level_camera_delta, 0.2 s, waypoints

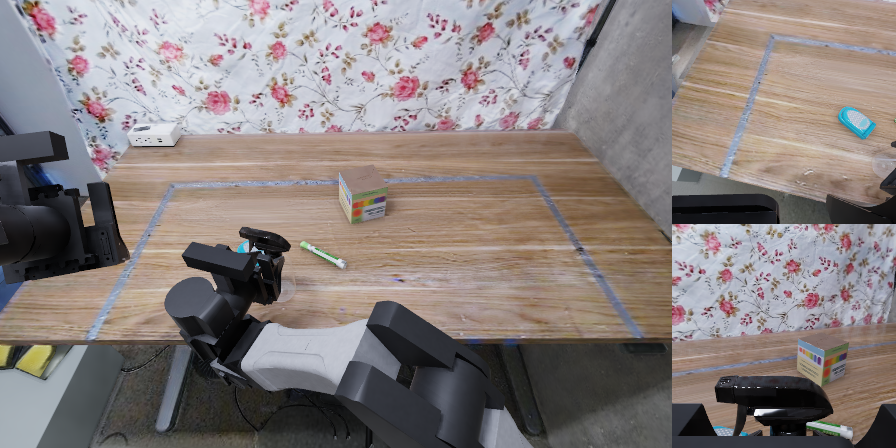R -128 486 381, 30 0 96, 95 -1 -30, 43. L -334 361 283, -17 69 70, 97 0 23, 74. Camera 615, -1 72 69, 100 2 0

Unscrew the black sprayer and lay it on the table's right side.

R501503506500499500501 L500500500500500500500
